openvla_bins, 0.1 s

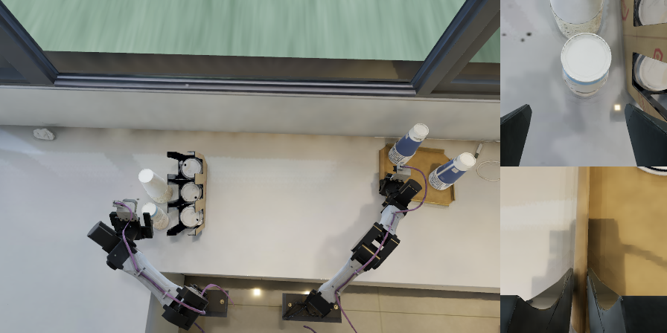R 585 65 1415, 6 -59 80, 99 15 4, 11. L -398 197 1161, 4 -50 87, 100 3 -3, 80. Camera 1362, -2 -39 -92

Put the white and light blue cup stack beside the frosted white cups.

129 128 128 128 127 128 1 128 128 128 128 128 128 235
